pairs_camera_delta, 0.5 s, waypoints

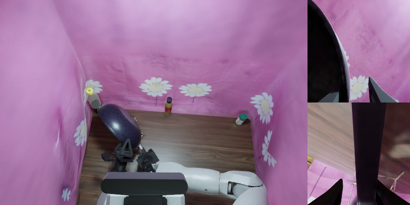R -36 280 1301, -5 -22 97, -87 49 7, 40. L -131 181 1130, 24 -97 -4, 55 17 -81, 31. Camera 1367, 0 -45 -89

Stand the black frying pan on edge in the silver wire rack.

R: position x=-1 y=+7 z=+0 rotation rx=-1.0 ry=-0.5 rz=-0.6 grip=+9 | L: position x=-4 y=+1 z=+2 rotation rx=-0.9 ry=-0.6 rz=-0.6 grip=+10
